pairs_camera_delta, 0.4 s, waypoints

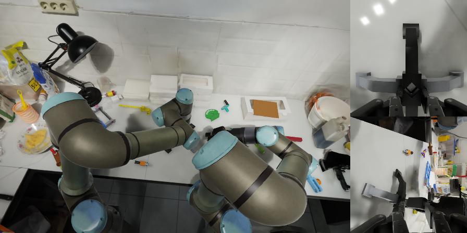R 165 98 1002, -88 7 47, -41 -59 -69, 34. L 36 86 1127, -2 56 83, -74 -57 37, 31. Camera 1053, 2 -56 -83

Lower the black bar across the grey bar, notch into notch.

R: position x=+0 y=+0 z=+0 rotation rx=+0.1 ry=+0.0 rz=+0.0 grip=-1 | L: position x=+0 y=+2 z=+3 rotation rx=+0.0 ry=+0.0 rz=-0.1 grip=-30
